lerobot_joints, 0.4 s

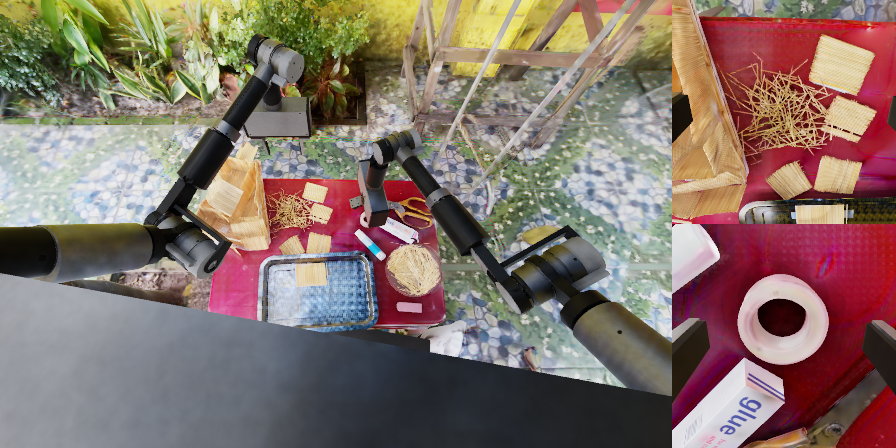R joints 142 -108 -128 -29 20 81 -76, 561 -5 47, 1 1 -100, 94 34 1, 64. L joints -118 -103 113 -78 0 108 -36, 634 237 193, 1 0 -100, 18 -98 0, 82. Torso joints 479. Base. Head 10 66. Camera 145 14 880, 40 7 -91, 17 -99 0
{"right_j1.pos": 142.1, "right_j2.pos": -107.8, "right_j3.pos": -127.9, "right_j4.pos": -29.2, "right_j5.pos": 20.1, "right_j6.pos": 80.7, "right_j7.pos": -75.7, "right_grip.pos": 78, "left_j1.pos": -117.9, "left_j2.pos": -102.8, "left_j3.pos": 113.0, "left_j4.pos": -77.6, "left_j5.pos": 0.1, "left_j6.pos": 107.8, "left_j7.pos": -36.4, "left_grip.pos": 100, "t1.pos": 479.3, "forward.pos": 0.0, "left.pos": 0.0, "turn_left.pos": 0.0, "pan.pos": 10.0, "tilt.pos": 65.9}

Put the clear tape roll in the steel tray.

{"right_j1.pos": 142.8, "right_j2.pos": -109.1, "right_j3.pos": -128.3, "right_j4.pos": -22.8, "right_j5.pos": 20.3, "right_j6.pos": 76.0, "right_j7.pos": -76.9, "right_grip.pos": 71, "left_j1.pos": -117.9, "left_j2.pos": -102.8, "left_j3.pos": 113.0, "left_j4.pos": -77.6, "left_j5.pos": 0.1, "left_j6.pos": 107.8, "left_j7.pos": -36.4, "left_grip.pos": 100, "t1.pos": 479.3, "forward.pos": 0.0, "left.pos": 0.1, "turn_left.pos": 0.0, "pan.pos": 9.9, "tilt.pos": 65.8}
